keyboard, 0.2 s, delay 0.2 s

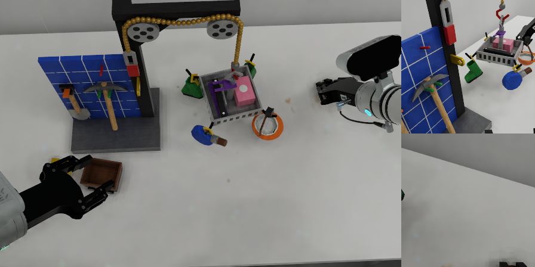R 244 772 434, -26 77 58, 91 -1 42, 11. L -161 648 210, 58 56 59, 68 7 -73, 45. Camera 794, 0 92 40, 100 0 0

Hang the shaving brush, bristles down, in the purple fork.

R> a19 r24 s13 k2 e1 j3 x11 L> d16 r8 s4 i9 j1 x14
